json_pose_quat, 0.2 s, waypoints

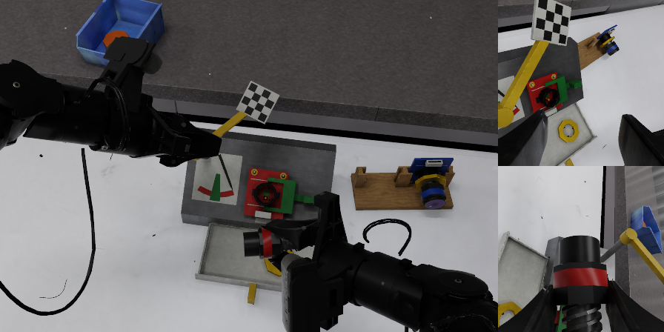R 318 -29 182, 45 77 -45, 56 14 82, 34. L 397 84 257, 42 -69 -59, -52 -72 47, 50. Camera 18 -46 758, 57 10 -81, 18 -98 0
{"right": {"position": [0.318, -0.029, 0.182], "rotation": [0.026, 0.390, 0.756, 0.526], "gripper": 0.034}, "left": {"position": [0.397, 0.084, 0.257], "rotation": [0.330, 0.874, -0.180, 0.307], "gripper": 0.050}}

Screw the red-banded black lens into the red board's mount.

{"right": {"position": [0.305, -0.028, 0.194], "rotation": [-0.053, 0.427, 0.706, 0.563], "gripper": 0.000}, "left": {"position": [0.360, 0.059, 0.247], "rotation": [0.385, 0.867, -0.190, 0.254]}}
